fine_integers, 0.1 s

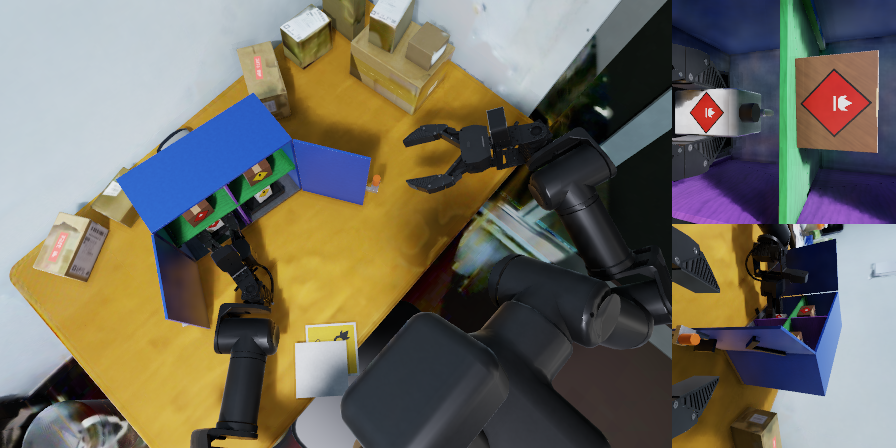R 329 -361 220, 65 65 -40, 71 -71 0, 87. L 619 2 43, 96 -15 -25, -15 -99 0, 42. Camera 163 26 1028, 21 -22 -95, -73 -69 0
32898,-36147,21999,-21550,-8893,-14058,8749,61905,162,4297,24094,-1862,18598,4188

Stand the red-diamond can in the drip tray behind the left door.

32884,-36122,21985,-21549,-8892,-14056,8802,61833,44,3893,24126,-1897,18557,1652
